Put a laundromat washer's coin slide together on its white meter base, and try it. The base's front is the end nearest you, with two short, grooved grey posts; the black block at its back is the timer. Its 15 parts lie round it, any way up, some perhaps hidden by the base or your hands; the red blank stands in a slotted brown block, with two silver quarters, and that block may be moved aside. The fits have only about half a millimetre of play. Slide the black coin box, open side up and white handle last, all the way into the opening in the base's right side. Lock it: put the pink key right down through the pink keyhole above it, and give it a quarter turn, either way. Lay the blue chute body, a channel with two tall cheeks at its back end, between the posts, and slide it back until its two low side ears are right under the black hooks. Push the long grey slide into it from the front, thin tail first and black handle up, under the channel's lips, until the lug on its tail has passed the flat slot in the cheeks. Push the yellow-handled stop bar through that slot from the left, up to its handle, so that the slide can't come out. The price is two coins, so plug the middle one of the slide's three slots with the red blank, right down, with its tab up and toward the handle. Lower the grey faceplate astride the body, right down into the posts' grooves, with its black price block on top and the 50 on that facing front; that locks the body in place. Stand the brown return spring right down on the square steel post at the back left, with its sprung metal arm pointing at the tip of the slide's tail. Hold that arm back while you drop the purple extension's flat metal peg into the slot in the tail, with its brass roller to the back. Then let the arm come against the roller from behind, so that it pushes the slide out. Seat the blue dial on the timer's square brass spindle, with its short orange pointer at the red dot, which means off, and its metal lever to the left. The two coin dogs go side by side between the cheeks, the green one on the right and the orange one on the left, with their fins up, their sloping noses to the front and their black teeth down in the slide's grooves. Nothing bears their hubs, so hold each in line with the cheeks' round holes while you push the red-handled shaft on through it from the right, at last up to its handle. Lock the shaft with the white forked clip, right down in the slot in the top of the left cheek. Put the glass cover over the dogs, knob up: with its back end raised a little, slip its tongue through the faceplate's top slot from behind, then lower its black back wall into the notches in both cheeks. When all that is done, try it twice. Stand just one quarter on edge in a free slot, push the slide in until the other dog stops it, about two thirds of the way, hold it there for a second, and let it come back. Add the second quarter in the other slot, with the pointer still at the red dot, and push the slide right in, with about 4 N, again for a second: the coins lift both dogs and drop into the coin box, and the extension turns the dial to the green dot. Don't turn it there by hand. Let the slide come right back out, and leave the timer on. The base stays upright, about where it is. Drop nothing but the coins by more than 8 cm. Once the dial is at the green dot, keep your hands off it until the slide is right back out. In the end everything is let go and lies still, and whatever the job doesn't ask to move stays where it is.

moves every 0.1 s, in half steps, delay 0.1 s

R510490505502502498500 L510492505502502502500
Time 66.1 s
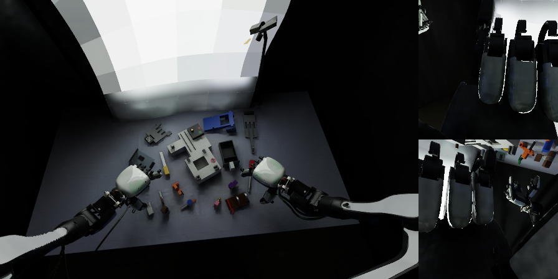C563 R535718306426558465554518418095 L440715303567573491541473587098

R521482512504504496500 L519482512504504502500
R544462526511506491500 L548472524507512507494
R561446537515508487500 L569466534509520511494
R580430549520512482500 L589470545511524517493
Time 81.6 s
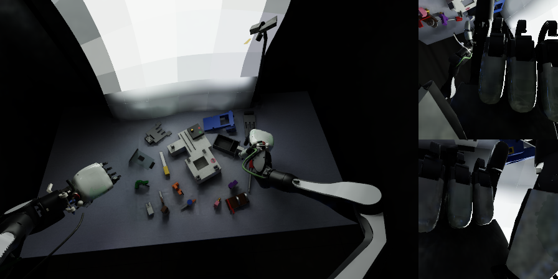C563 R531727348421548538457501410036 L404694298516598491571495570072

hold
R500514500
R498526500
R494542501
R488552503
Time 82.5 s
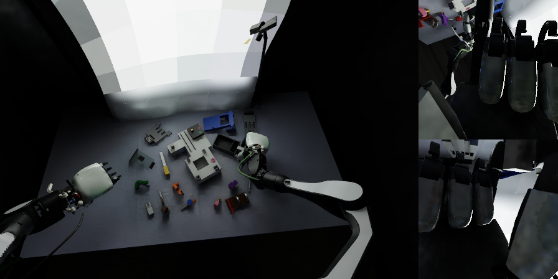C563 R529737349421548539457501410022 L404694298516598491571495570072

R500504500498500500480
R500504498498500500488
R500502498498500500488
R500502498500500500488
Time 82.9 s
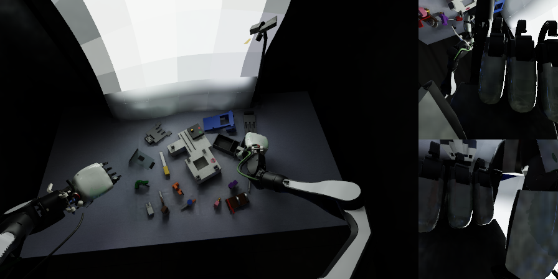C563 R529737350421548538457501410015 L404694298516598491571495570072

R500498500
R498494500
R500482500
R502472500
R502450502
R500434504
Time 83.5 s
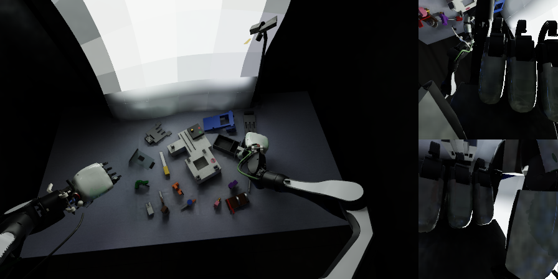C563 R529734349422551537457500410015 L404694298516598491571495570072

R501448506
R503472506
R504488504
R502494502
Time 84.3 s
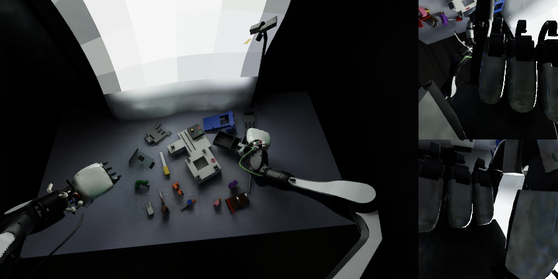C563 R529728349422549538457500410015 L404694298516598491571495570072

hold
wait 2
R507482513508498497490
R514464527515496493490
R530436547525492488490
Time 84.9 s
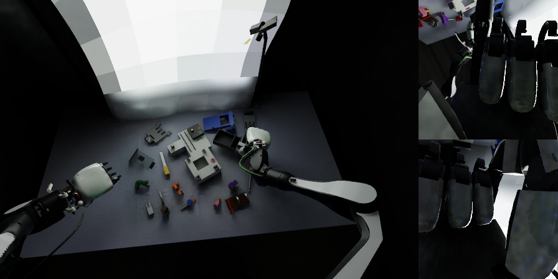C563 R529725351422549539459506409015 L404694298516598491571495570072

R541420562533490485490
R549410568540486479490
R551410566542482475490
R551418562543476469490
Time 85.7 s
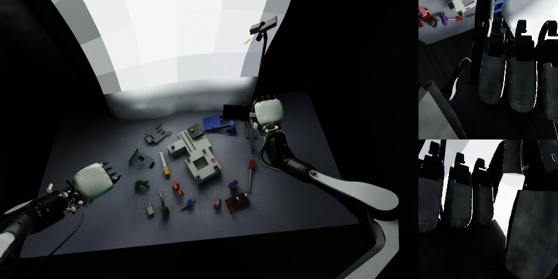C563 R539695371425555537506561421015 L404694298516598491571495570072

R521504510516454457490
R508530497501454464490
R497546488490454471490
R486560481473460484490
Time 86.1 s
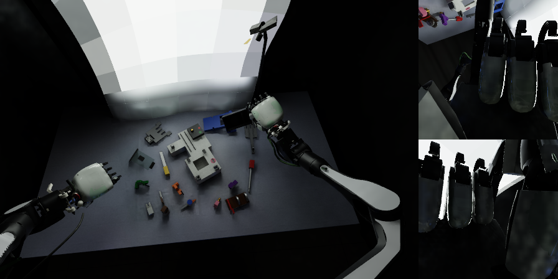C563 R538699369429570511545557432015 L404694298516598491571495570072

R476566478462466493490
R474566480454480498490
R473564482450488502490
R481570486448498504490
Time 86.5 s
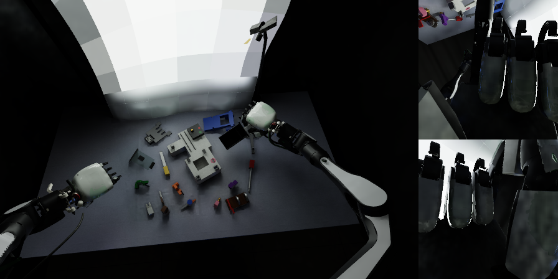C563 R533712361430566473559532426015 L404694298516598491571495570072

R485578491448504502490
R487590493454508500490
R486596495462510499490
R477582488474508500490
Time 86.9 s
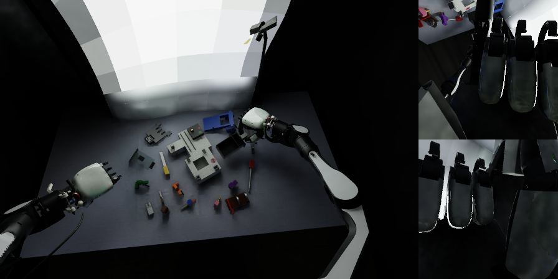C563 R531727359426552456554506416015 L404694298516598491571495570072

R467568485484506499490
R473538488492504501490
R484516495
R496502500
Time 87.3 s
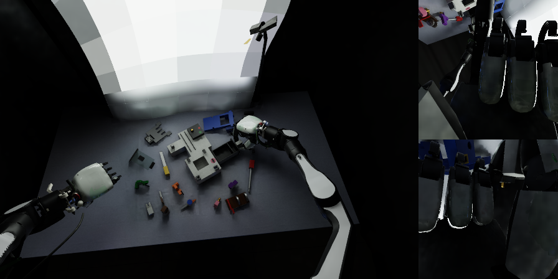C563 R527736356426549454553500415015 L404694298516598491571495570072

hold
hold
hold
hold
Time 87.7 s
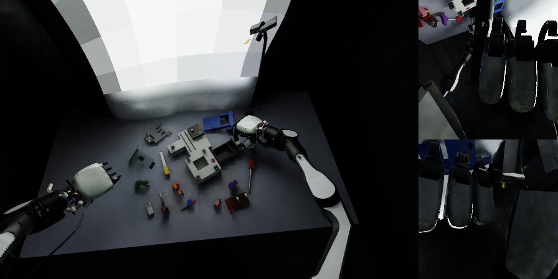C563 R527736357426549455552500414015 L404694298516598491571495570072

hold
R496502498
R493502493500500504490
R489500493
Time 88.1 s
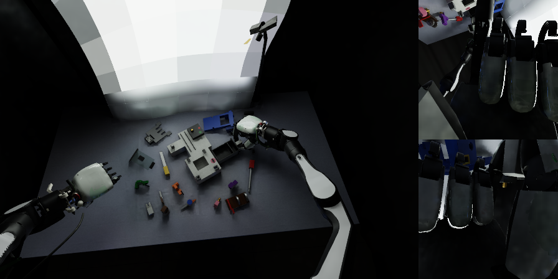C563 R527736357425549455551501414015 L404694298516598491571495570072

R491498493
R492498495
R492498497
R496498500
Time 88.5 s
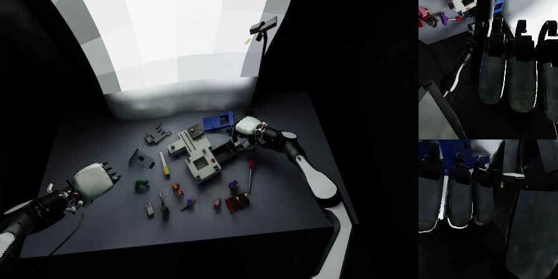C563 R526736356425548455551501414015 L404694298516598491571495570072

R496500500
hold
R494502498
R494502500
R494502498
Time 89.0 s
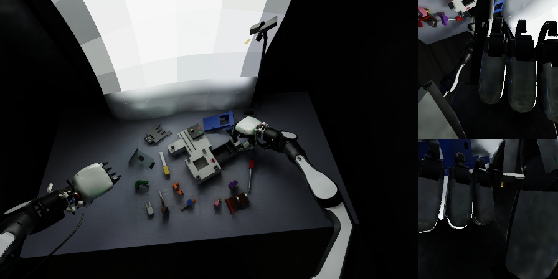C563 R526736356425548455551501414015 L404694298516598491571495570072

R490502495
R489504493
R490502495
R492500495
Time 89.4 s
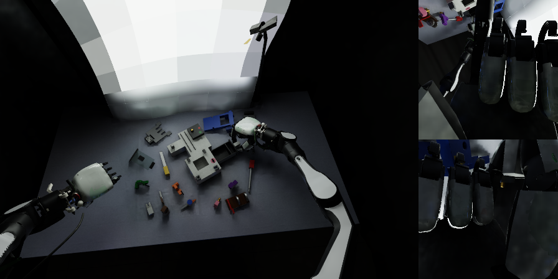C563 R525736355424548456551501414015 L404694298516598491571495570072

R496498498
hold
hold
hold
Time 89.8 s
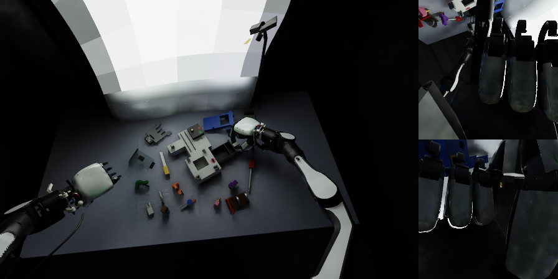C563 R524736355424548455551501414015 L404694298516598491571495570072

R498500500500500500507
R498500498
R490498495
R483498491
R477498488
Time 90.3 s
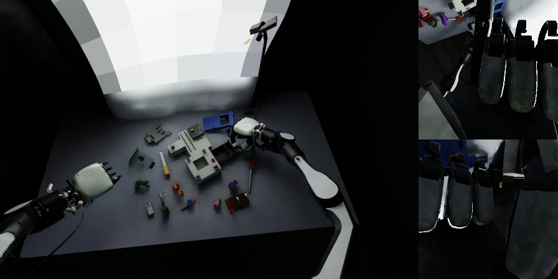C563 R524736355425548455551501414015 L404694298516598491571495570072

R479498488
R483498491
R488498495
R488498495
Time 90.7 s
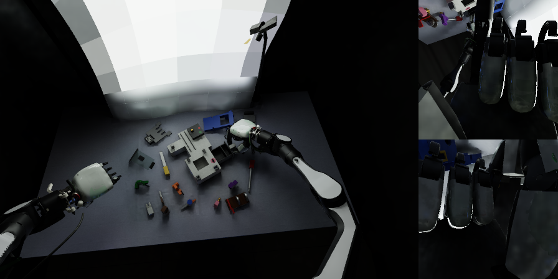C563 R520736353425548455552501414015 L404694298516598491571495570072

R487498493
R485498493
R488498495
R494500498
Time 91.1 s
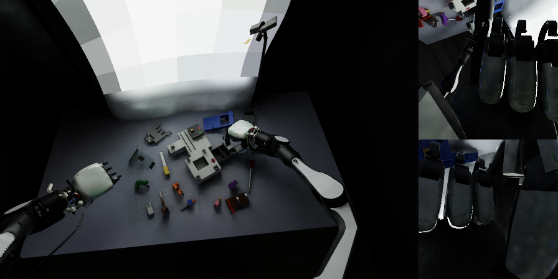C563 R518736352425548455552501414015 L404694298516598491571495570072

hold
hold
hold
R498498500
R496500498
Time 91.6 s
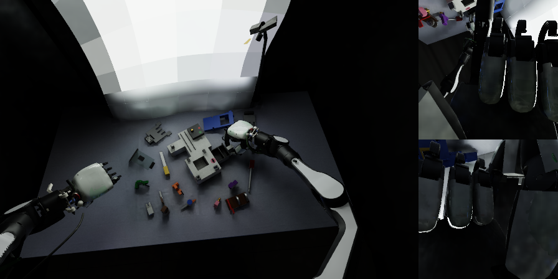C563 R517736351425548455552501414015 L404694298516598491571495570073

R490500495
R483498491
R479498488
R479498488
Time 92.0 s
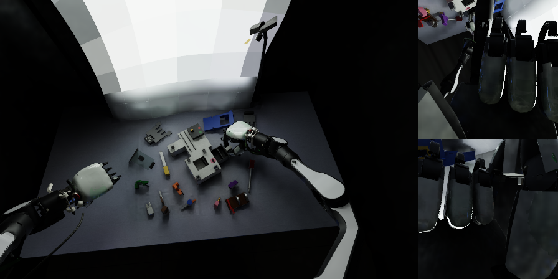C563 R516736350425548455551501414015 L404694298516598491571495570073

R483498491
R488498495
R490498495
R488498495
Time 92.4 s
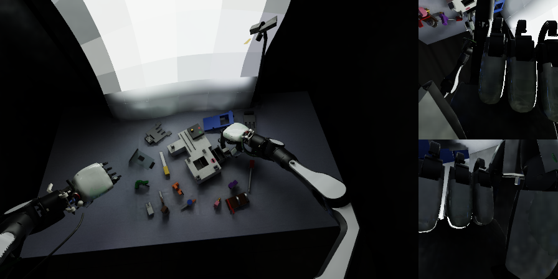C563 R512736349425548455551501414015 L404694298516598491571495570073

R487498493
R489498493
R494498498
hold
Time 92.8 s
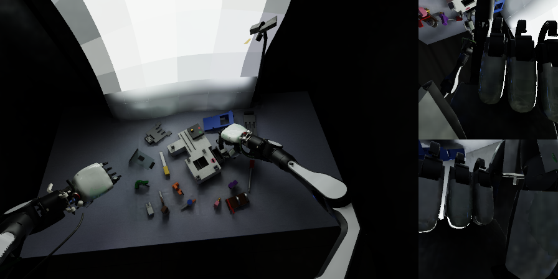C563 R511736347425548455551501414015 L404694298516598491571495570073

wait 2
R496498500
R492498497
R485498491
R477500486
R481500488
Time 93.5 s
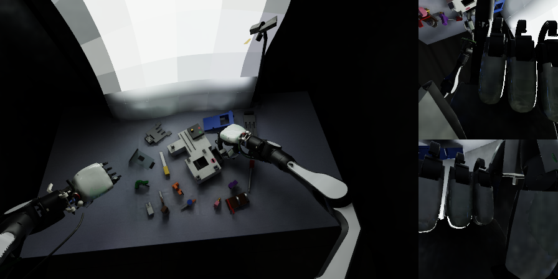C563 R509736347425548456551501414015 L404694298516598491571495570073

R481500488
R483498491
R481498490
R487500493
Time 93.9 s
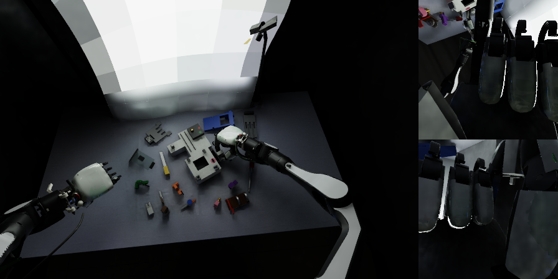C563 R506736345425548456551501414015 L404694298516598491571495570073

R487500493
R483500491
R481500488
R487500493
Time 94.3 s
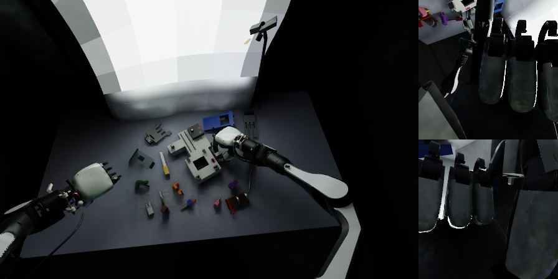C563 R504736344424548456551501414015 L404694298516598491571495570073

R490500495
R494500498
R494500498
R494500498
R494500498
R496500498
R496500498
R496500498
R496500498
R496500498
R496500498
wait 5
R498500498500500500518
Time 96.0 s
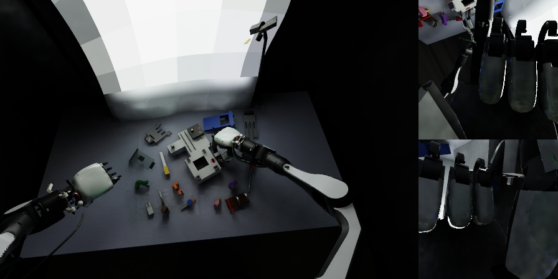C563 R504736344424548456551501414015 L404694298516598491571495570073

R498500498500500500518
R498500498500498500512
R508504503500500498508
R508504503500500498506
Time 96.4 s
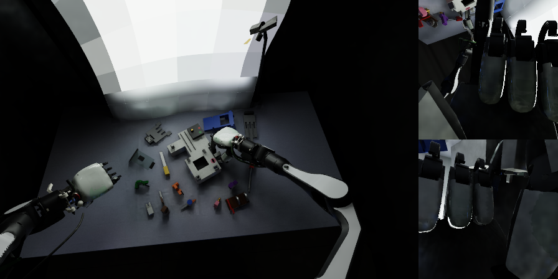C563 R502735343424547456551502414021 L404694298516598491571495570073

R506504500500500498505
R506504502500500498505
R504502502500500498505
R506500502500502500505
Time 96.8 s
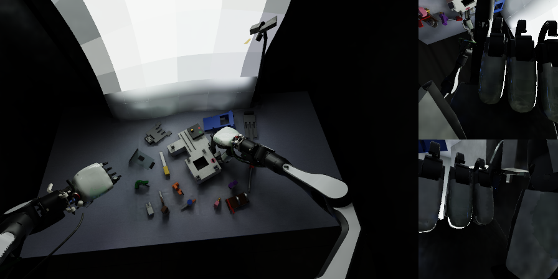C563 R502735343424547455551502414023 L404694298516598491571495570073

R508498503
R510490505
R512480505
R519460510
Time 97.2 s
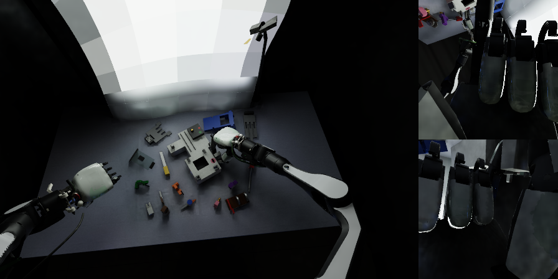C563 R503735343424547455551501414023 L404694298516598491571495570073

R525442516
R525456518
R521478516
R513494507
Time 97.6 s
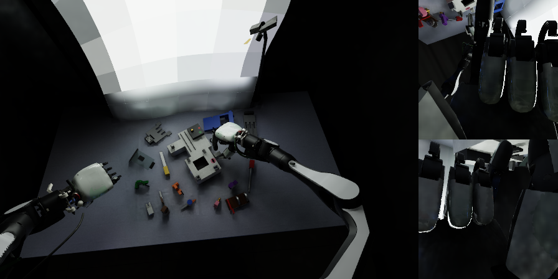C563 R505727345424546455551502414024 L404694298516598491571495570073

R508498503
R506500502
R508500505
R508498505
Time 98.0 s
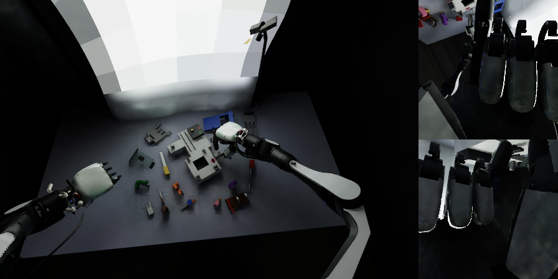C563 R505727344424546455552502414024 L404694298516598491571495570073

R506498502
R504500502
hold
hold
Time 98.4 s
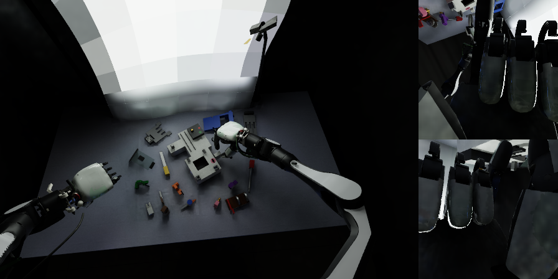C563 R506727345424547456551502414024 L404694298516598491571495570073

hold
R510488495502498496500 L508498499500504500500
R521476488502498494500 L516494499502506500500
R544452478503496490500 L538490497510514501496
R561434469505496488500 L557490493514522503500
R577424468509496485500 L586500485518532503490
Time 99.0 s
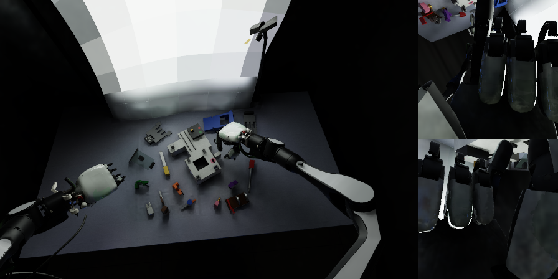C563 R510722341428551453554499416024 L410693298515599493576492565073

R585420467509496485500 L606510485522540506491
R587424467511494483500 L618524478520542504485
R587428467511494483500 L622530480522544504489
R591434463514494481500 L623540474520544504485
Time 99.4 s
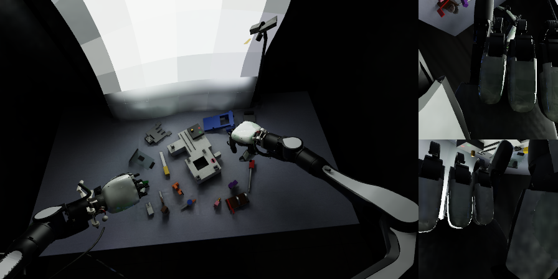C563 R526708332436560452557496418024 L432696295510599507592488537058

R596438458514492481500 L622542476520544504490
R602444450512492481500 L623550474518544501486
R609450447512494479500 L622552478520544502490
R613462443512494477500 L618558480518542503490
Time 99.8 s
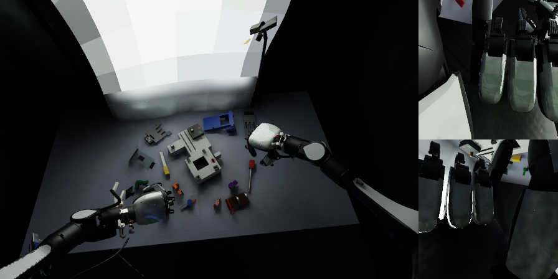C563 R541699325447570453561494421024 L451702292510597520599488510044

R615472441510492477500 L616560482518540505494
R618484436508492479500 L616562482518540503495
R618492434508494479500 L616564480518542503500
R576496452501500488500 L610574479518540503500
